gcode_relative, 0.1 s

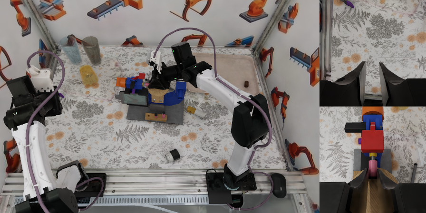R 355 26 209, 11 88 -46, 99 -12 0, 14. L 236 374 232, 71 6 -71, 9 -100 0, 22. Camera -172 7 954, 49 -2 -87, -1 -100 2

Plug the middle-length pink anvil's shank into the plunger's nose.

T1 G91 G1 X-0.1 Y2.3 Z0.4 A-0.1 B0.0 C-0.1 S0.0
T2 G91 G1 X0.0 Y0.0 Z0.0 A0.0 B0.0 C0.0 S21.1
